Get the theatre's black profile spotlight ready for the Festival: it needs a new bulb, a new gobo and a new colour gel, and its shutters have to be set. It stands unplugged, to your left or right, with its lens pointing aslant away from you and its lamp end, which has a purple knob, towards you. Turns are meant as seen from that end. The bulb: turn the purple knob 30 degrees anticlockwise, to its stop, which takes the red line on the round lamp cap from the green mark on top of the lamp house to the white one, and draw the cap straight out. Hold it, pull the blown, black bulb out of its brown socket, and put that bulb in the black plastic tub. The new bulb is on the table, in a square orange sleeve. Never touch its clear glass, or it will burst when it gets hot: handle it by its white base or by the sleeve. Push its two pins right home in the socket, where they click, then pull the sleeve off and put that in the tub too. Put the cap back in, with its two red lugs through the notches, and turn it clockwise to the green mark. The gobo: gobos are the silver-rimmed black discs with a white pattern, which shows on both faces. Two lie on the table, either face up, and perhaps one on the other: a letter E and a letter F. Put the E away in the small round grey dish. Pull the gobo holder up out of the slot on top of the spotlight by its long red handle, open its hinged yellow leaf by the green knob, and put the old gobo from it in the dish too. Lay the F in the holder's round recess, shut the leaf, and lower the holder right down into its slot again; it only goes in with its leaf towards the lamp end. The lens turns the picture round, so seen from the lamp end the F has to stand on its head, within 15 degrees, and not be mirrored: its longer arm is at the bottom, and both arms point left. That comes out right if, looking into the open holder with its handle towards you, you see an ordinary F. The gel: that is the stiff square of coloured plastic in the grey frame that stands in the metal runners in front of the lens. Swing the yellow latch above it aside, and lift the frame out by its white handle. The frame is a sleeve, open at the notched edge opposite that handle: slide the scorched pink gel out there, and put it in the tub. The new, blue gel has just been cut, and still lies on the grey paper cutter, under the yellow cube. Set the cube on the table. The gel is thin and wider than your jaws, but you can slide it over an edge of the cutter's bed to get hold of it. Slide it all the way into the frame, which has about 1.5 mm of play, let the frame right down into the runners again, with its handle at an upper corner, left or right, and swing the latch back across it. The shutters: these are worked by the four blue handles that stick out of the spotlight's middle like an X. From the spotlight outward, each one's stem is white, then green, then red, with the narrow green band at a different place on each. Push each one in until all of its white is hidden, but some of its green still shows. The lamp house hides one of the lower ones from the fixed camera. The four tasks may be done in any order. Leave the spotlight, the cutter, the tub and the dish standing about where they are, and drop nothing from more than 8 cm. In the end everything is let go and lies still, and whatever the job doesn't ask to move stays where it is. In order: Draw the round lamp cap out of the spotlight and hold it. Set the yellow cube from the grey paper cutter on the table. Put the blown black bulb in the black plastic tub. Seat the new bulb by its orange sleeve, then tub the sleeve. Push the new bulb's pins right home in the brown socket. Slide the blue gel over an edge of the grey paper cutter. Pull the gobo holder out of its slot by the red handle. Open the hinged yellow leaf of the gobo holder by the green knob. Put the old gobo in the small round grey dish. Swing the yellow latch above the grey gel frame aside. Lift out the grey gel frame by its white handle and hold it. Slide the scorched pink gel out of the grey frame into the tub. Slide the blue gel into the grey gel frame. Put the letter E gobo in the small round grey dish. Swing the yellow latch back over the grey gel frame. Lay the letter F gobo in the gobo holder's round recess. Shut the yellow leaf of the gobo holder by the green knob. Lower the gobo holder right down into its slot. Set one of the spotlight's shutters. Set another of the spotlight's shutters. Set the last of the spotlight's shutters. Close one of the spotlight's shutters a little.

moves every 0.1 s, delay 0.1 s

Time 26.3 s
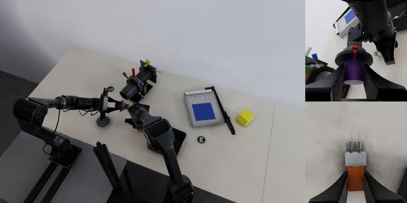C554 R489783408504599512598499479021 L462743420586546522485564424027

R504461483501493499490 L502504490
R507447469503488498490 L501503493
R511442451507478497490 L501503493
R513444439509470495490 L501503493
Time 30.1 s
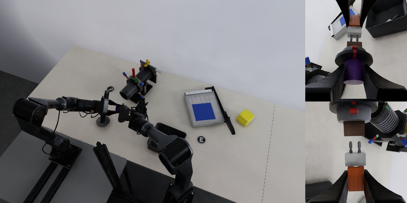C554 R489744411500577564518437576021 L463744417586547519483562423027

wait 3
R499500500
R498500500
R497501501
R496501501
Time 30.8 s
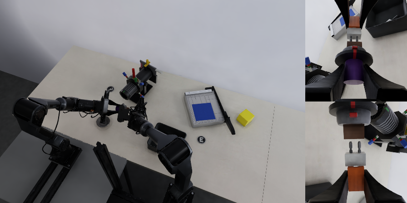C554 R488744411500577564518437576021 L463744417586547519483562423027

R495500501
R495500501
R495499501
R495500501
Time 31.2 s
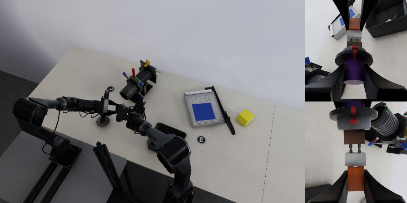C554 R487744412500577563518438576021 L463744417586547519483562423027

R496500501
R498500500
hold
hold
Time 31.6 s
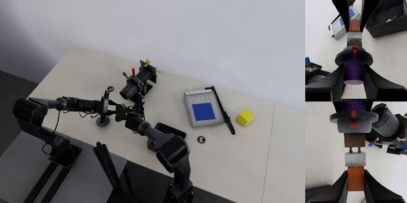C554 R486745412500577563518438576021 L463744417586547519483562423027

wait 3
R497499500
R496499501
R493499502
R490499502
R489499502
R492499502
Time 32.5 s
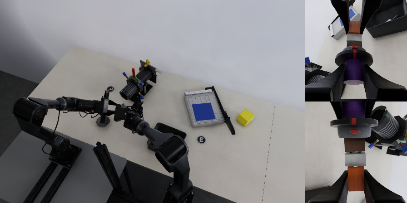C554 R484745412500577563518438576021 L463744417586547519483562423027

R496499501
R496499501
R496499501
R496499501
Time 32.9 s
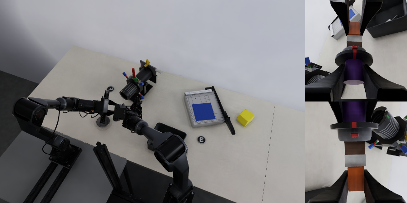C554 R484745413501578563518438576021 L463744417586547519483562423027

R496499500
R496499500
R496499500
R496499500
R497499500
R497499500
R497499500
R497499500
R497499500
R497499500
R497499500
R498499500
R498499500
R498499500
R498499500
R498499500
R498499500
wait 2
R499498499500501498490
R500497498499503495490
R504496497499505494490
R507495495498506493490
R513496494499504495490
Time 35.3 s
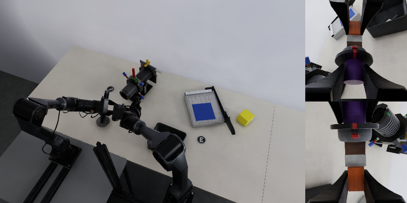C554 R484744412507578562517438576021 L463744417586547519483562423027

R518497494499503497490
R526498493 L499501501
R535498491499502498490 L498502502
R538499492499503497490 L497503503
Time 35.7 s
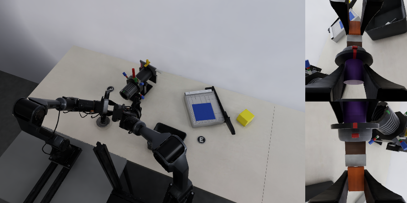C554 R485743410507578562517437576021 L464744416587546517482562424027

R539500493499504496490 L496503505
R536501495498506495490 L495504506501497502490
R531501496498506495490 L496503505500497502490
R526501497498505495490 L497503504
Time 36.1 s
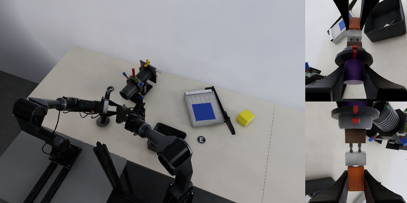C554 R488742409504577563516437576021 L464744416587547517482562424027

R524503497498505495490 L501498499
R524506497497506495490 L504495495499502496490
R524507497497506495490 L504494495499502496490
R522506498497505495490 L504495496500502497490
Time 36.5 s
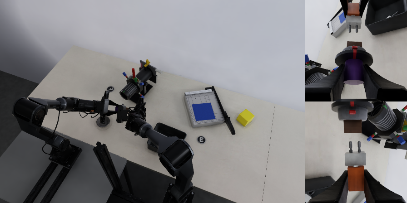C554 R490741409505577564517437576021 L462745417585549520482562424028

R516504498498504496490 L502498497
R509502499499502498490 L501499499
R503501499
hold
